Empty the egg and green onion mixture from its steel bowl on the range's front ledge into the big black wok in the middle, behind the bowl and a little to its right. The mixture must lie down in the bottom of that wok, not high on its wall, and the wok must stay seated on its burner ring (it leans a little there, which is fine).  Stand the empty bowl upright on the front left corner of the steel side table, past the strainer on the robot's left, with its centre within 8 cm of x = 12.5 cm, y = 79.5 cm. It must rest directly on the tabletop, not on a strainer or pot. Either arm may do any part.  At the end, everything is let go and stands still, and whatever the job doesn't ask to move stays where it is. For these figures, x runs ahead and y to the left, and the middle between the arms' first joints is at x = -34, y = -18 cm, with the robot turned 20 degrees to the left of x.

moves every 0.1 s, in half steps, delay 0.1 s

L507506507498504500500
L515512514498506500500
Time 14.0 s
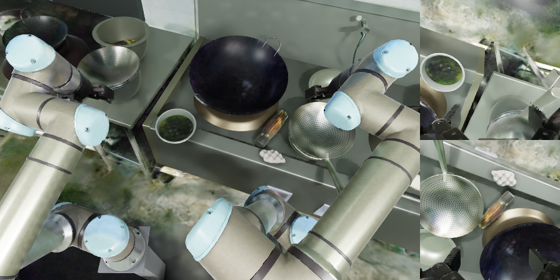C556 R592645390499588547400499500088 L410648390499590544400499500087

L537528534494516501500
L554540549492522500500
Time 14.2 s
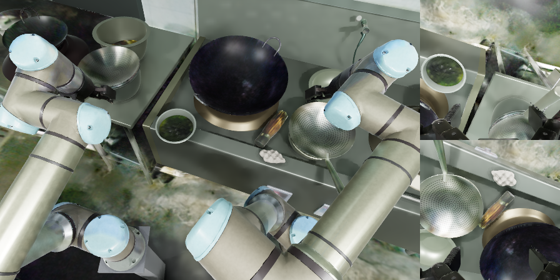C556 R592645390499588547400499500088 L412649391500590544400499503087

L574560570486534501494
L582568578486538501494
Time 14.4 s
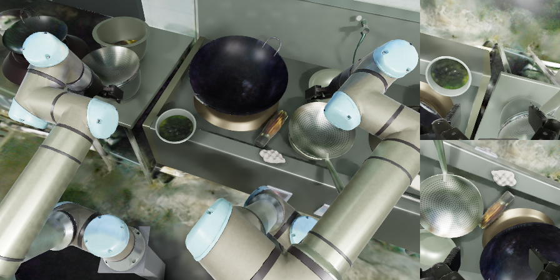C556 R592645390499588547400499500088 L417653396504591540401499511087

L587576585484544501490
L587578585484544501495
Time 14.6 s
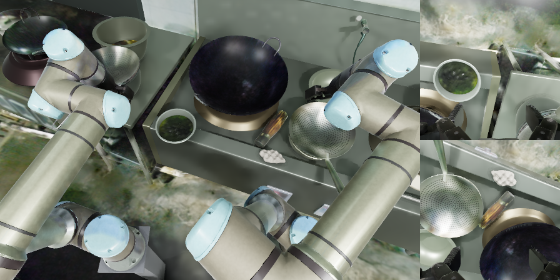C556 R592645390499588547400499500088 L425660403508593535403500523082

L583580584482546501492
L579582583482546501495
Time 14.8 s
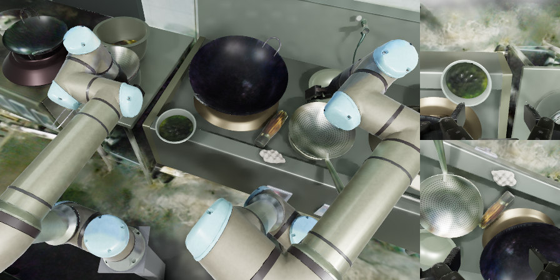C556 R592645390499588547400499500088 L432667411512595529407501537077

L574584582482548501492
L570586582482550499495
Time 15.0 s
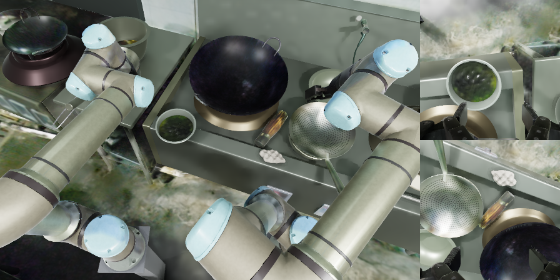C556 R592645390499588547400499500088 L439674419516597521413503550073

L564590582480552500492
L560592580480554500495
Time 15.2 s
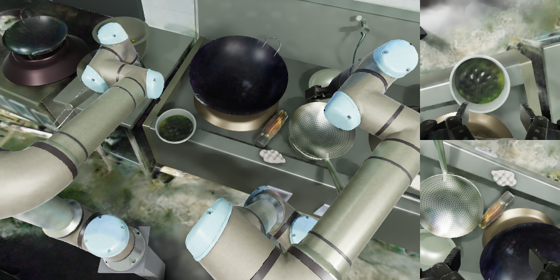C556 R592645390499588547400499500088 L446682426518598512423507563069

L553596576478556502491
L546596573478558502495
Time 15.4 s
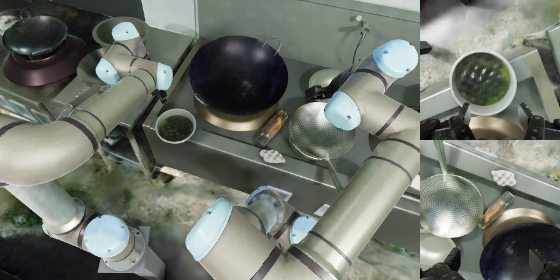C556 R592645390499588547400499500088 L451691434519598503434511575065

L535598569478560502490
L529598566478560500494
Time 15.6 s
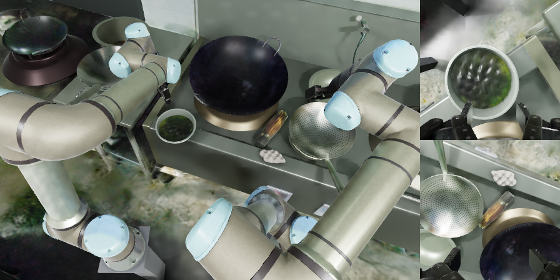C556 R592645390499588547400499500088 L455700440518598492449516585060

L516588554480554500491
L510578545480548502500
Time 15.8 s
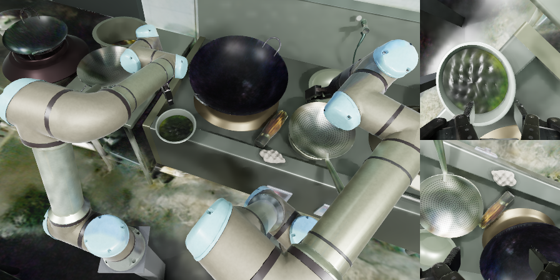C556 R592645390499588547400499500088 L458708446516597482466522591055

L501554528486534503495
L501536518492522501500
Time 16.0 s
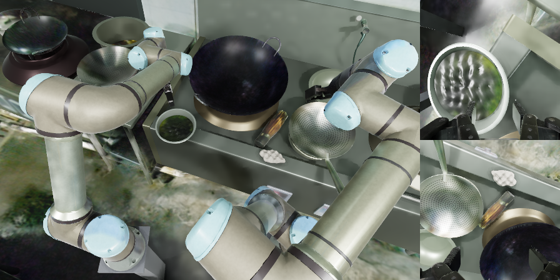C556 R592645390499588547400499500088 L458715450512596474479528594051

L499514506498510498500
L501506504
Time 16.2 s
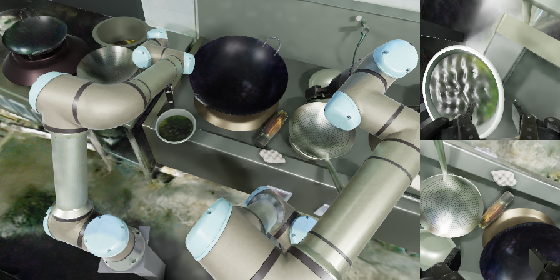C556 R592645390499588547400499500088 L458718451510595472485530594050

hold
hold
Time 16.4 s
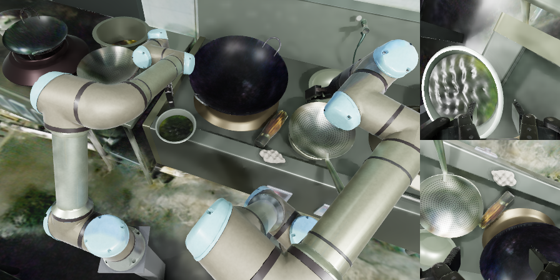C556 R592645390499588547400499500088 L458718452510595472486530594050

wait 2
L502502502
L507504503
L508528500500500502494
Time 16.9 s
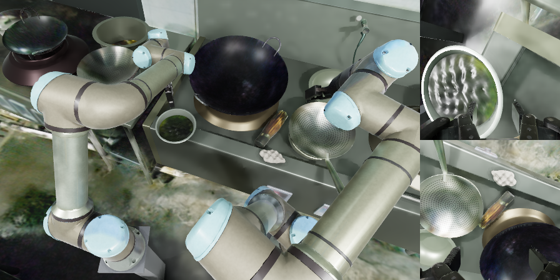C556 R592645390499588547400499500088 L458718452510595471486530594050

L508550499500500502494
L505568493500500502486
